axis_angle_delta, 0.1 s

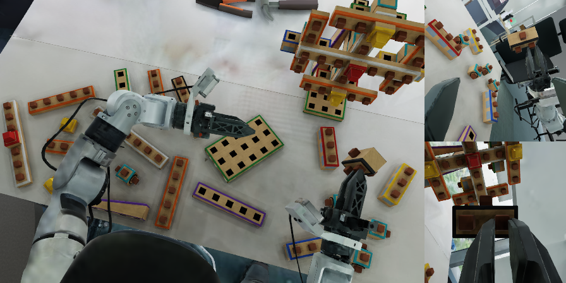R 280 -226 198, 97 -10 20, -21 -14 97, 13. L 337 -36 169, 9 -99 -10, -52 -13 85, 82. Camera 90 -33 687, 37 9 -92, 24 -97 0

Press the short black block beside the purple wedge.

right position: 0.6 4.4 -1.0; rotation: -0.32 -0.75 0.58 8.6; gripper: 0.0
left position: 0.0 0.0 0.0; rotation: 0.66 0.13 0.74 0.1
